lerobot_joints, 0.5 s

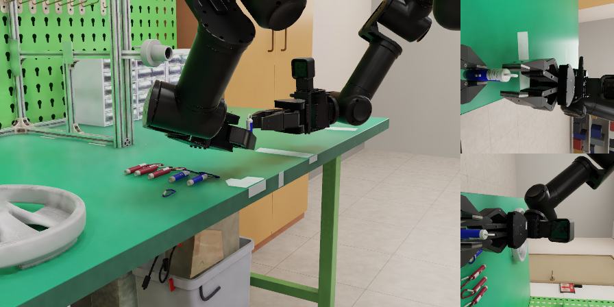R joints -49 -28 118 -63 -68 -54 23, 402 38 101, 19 98 -1, 98 -19 -1, 26. L joints -54 36 -108 -57 60 -36 -52, 412 71 62, -11 -93 -35, -99 11 2, 13. Camera -173 1087 297, 51 -83 -22, -85 -53 0
{"right_j1.pos": -49.4, "right_j2.pos": -28.1, "right_j3.pos": 118.0, "right_j4.pos": -63.0, "right_j5.pos": -67.9, "right_j6.pos": -54.1, "right_j7.pos": 23.1, "right_grip.pos": 24, "left_j1.pos": -53.8, "left_j2.pos": 36.5, "left_j3.pos": -107.7, "left_j4.pos": -57.1, "left_j5.pos": 59.6, "left_j6.pos": -35.7, "left_j7.pos": -52.1, "left_grip.pos": 12}

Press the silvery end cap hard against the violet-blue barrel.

{"right_j1.pos": -48.6, "right_j2.pos": -26.1, "right_j3.pos": 117.3, "right_j4.pos": -60.4, "right_j5.pos": -68.9, "right_j6.pos": -54.1, "right_j7.pos": 24.1, "right_grip.pos": 19, "left_j1.pos": -53.7, "left_j2.pos": 36.4, "left_j3.pos": -107.6, "left_j4.pos": -57.0, "left_j5.pos": 59.6, "left_j6.pos": -35.8, "left_j7.pos": -52.2, "left_grip.pos": 0}
